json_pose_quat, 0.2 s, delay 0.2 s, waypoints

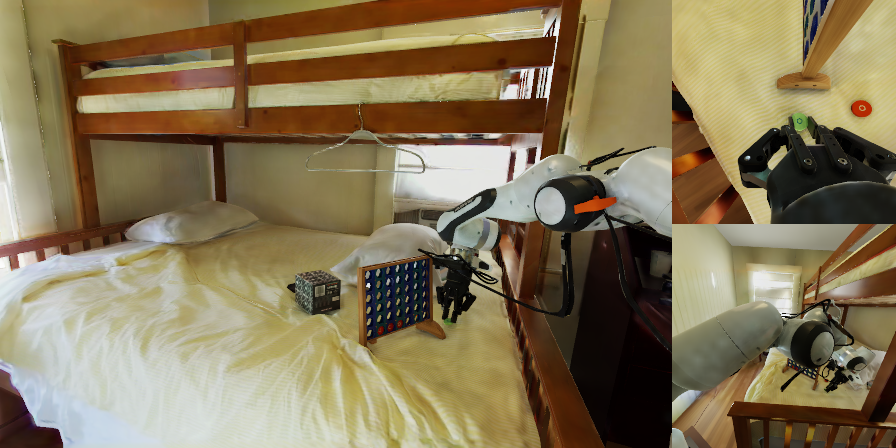R 609 -323 29, -6 42 -91, 98 -17 -14, 30. Camera 161 603 523, 71 -67 -20, -68 -73 2
{"arm": {"position": [0.609, -0.323, 0.029], "rotation": [0.185, -0.756, -0.618, -0.111], "gripper": 0.030}}

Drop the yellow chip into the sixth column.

{"arm": {"position": [0.611, -0.331, 0.131], "rotation": [0.097, -0.673, -0.728, -0.085], "gripper": 0.000}}
